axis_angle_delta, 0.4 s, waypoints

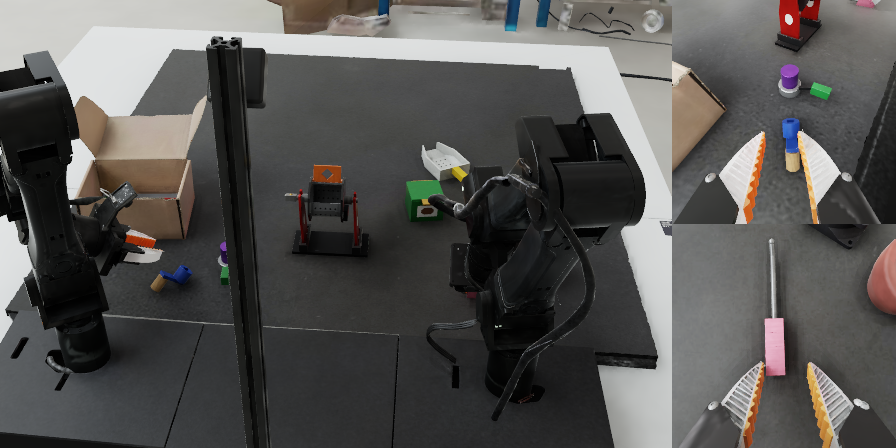R 210 -261 24, 47 -2 -88, -3 -100 1, 38. L 198 244 78, 49 -69 -53, -83 -56 -4, 28. Camera -727 -118 813, 81 7 -59, 8 -100 0

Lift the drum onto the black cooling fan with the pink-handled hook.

right position: 2.4 0.7 1.5; rotation: 0.22 -0.92 0.33 4.2; gripper: 3.8
left rotation: 0.47 -0.70 -0.54 0.2; gripper: 2.8
